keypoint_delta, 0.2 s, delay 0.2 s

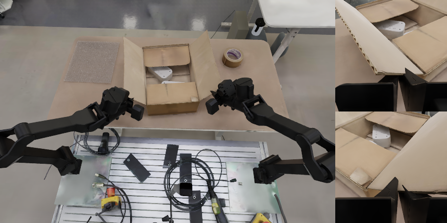R 193 759 471, -54 52 66, 78 0 63, 0. L -159 756 439, 41 53 74, 87 0 -48, 0. Camera 904, -1 90 44, 100 1 0

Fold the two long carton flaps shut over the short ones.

R481483504491505487496505495 L517485508508504490509504492
